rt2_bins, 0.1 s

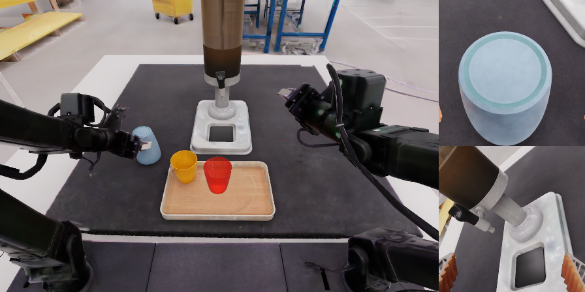R 332 -178 246, 92 30 -26, 5 -73 -68, 66. L 355 241 102, 69 -39 -61, -48 -88 3, 89. Camera -138 -6 545, 72 0 -69, 0 -100 0

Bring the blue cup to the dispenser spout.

0 128 128 128 128 128 128 69 130 126 125 128 128 128 0
